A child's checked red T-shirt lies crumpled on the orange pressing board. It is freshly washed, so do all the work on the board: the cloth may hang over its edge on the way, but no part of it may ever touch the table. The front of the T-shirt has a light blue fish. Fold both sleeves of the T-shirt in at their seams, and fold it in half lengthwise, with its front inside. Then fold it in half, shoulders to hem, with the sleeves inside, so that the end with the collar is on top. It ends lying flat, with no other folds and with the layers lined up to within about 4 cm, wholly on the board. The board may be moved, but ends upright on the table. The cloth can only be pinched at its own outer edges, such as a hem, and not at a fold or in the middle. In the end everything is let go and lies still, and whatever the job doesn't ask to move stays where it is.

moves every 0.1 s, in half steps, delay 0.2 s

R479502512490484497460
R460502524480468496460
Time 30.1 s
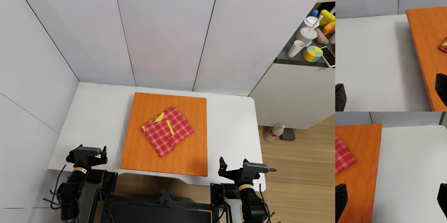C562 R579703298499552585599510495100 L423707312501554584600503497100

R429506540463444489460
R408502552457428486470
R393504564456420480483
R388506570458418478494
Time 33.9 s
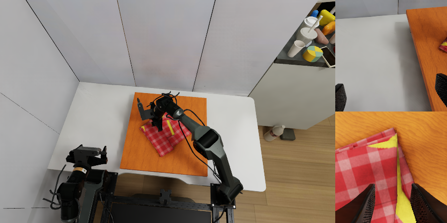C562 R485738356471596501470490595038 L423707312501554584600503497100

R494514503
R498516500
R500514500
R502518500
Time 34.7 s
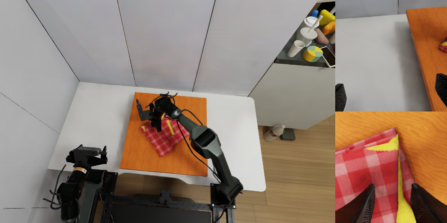C562 R484742356473596499469492595038 L423707312501554584600503497100

R498522502
R498524504
R498520504
R500520502
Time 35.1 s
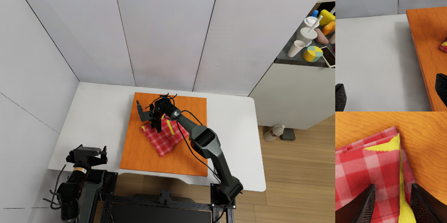C562 R484744356473596499470492595038 L423707312501554584600503497100

R500524502
R500500500500500500500
hold
hold
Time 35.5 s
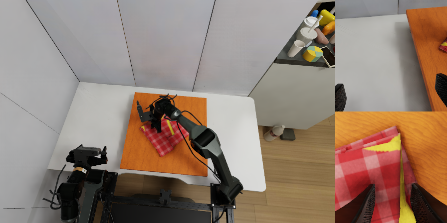C562 R484745356472596499470492595038 L423707312501554584600503497100

hold
R500498500
R500490500
R500492500500500500462
R500494500500500500462
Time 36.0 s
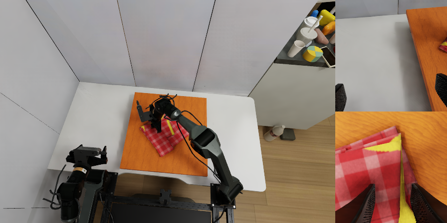C562 R484744356472596499469492595038 L423707312501554584600503497100

R500496500500500500476
R502498500500500500488
R502498500500502500488
R502498500500502500488
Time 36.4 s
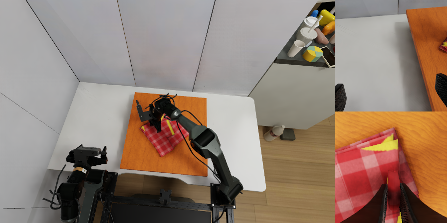C562 R484744356472596500469491595012 L423707312501554584600503497100

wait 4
R507468491506492501490
R513436483512484503490
R522388480525474508490
R530356481533468511490
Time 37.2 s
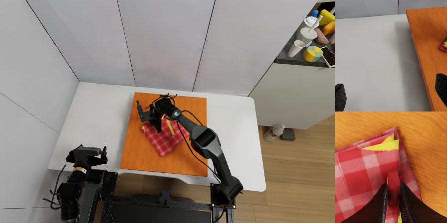C562 R484742355472596500469491595012 L423707312501554584600503497100

R539342491541466512490
R544338496543468512490
R553342507547472512490
R559344513549476510490
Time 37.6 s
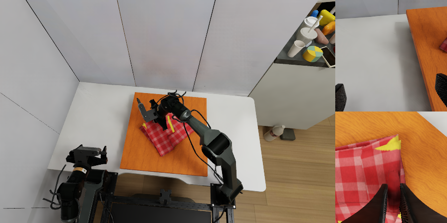C562 R488719352464593510455473585012 L423707312501554584600503497100

R564346523553480509490
R565346528555482507490
R557342533557484507490
R550334540561484509490
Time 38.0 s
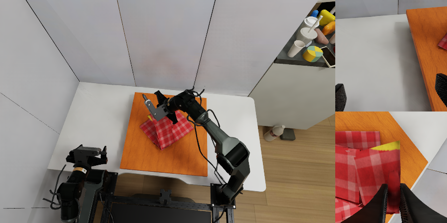C562 R496694353455585528447450568012 L423707312501554584600503497100

R538330549565486508490
R533328557567488508490
R526330570571496510490
R525334580575500514490
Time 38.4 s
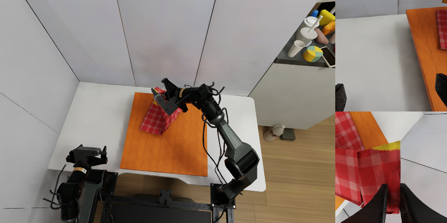C562 R503669359448571548444429544012 L423707312501554584600503497100

R518342593574510522490
R517342599571516530490
R512336597572518538490
R512332595574518542490
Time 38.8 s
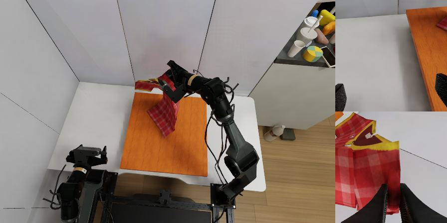C562 R506644370442544569451414514012 L423707312501554584600503497100

R511342583572518542490
R510356571568516540490
R509384553557514535490
R510408541551512530490
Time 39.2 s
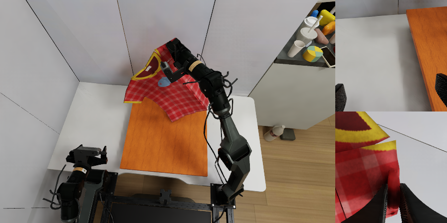C562 R506621385444505582470406485012 L423707312501554584600503497100

R510438523534508519490
R513458511521504512490
R514468503513504507490
R516470499510504505490
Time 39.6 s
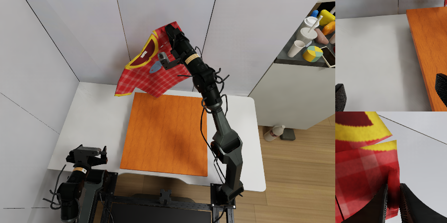C562 R504612392448481583480408467012 L423707312501554584600503497100

R514474499510504505490
R512480499508502505490
R510484499506502503490
R508488499
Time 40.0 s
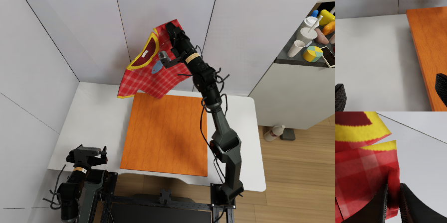C562 R505610392449478583482408465012 L423707312501554584600503497100

R504490498
R504492498
hold
R498506502
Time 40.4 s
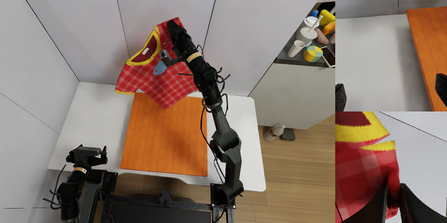C562 R506608392450476583483409463012 L423707312501554584600503497100

R496506502
R496506502
R498506502
R498504500
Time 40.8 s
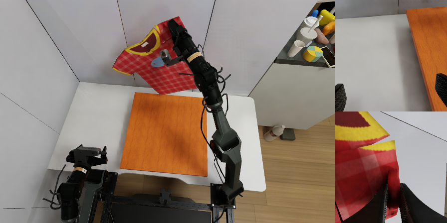C562 R507607392450475583483409462012 L423707312501554584600503497100

hold
hold
hold
hold
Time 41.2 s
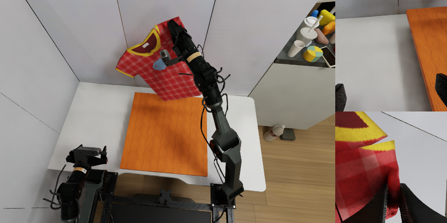C562 R507607392450475583483409462012 L423707312501554584600503497100

hold
hold
hold
hold
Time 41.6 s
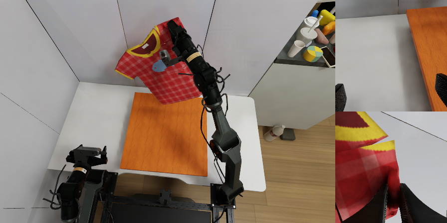C562 R506608392450476583482409463012 L423707312501554584600503497100

hold
hold
hold
hold
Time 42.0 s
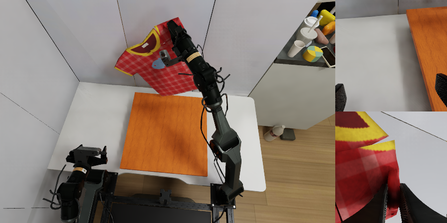C562 R506608392450476583482409463012 L423707312501554584600503497100

hold
hold
hold
hold
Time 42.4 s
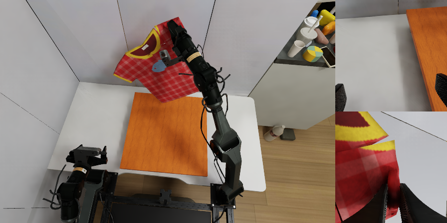C562 R506608392450476583482409462012 L423707312501554584600503497100

hold
hold
hold
hold
